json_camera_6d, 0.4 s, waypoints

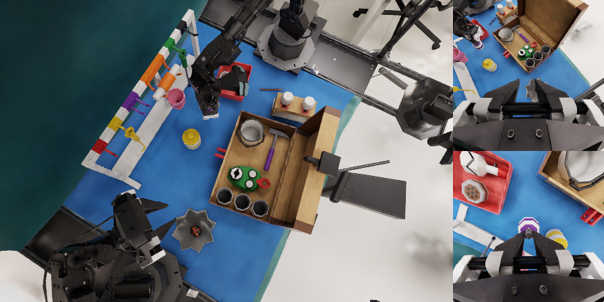R -58 -153 858, 1 24 97, 16 96 -24, 15. L -133 142 593, 61 -17 77, 51 83 -22, 31. Camera 891, 0 -25 -97
{"right": {"position": [-0.058, -0.153, 0.858], "rotation": [0.987, -0.160, 0.026, 0.162, 0.958, -0.236], "gripper": 0.015}, "left": {"position": [-0.133, 0.142, 0.593], "rotation": [0.604, -0.530, -0.595, 0.513, 0.830, -0.219], "gripper": 0.031}}

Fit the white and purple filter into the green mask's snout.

{"right": {"position": [-0.061, -0.154, 0.846], "rotation": [0.988, -0.149, 0.045, 0.155, 0.956, -0.249], "gripper": 0.001}, "left": {"position": [-0.132, 0.142, 0.592], "rotation": [0.614, -0.524, -0.591, 0.506, 0.835, -0.215], "gripper": 0.032}}
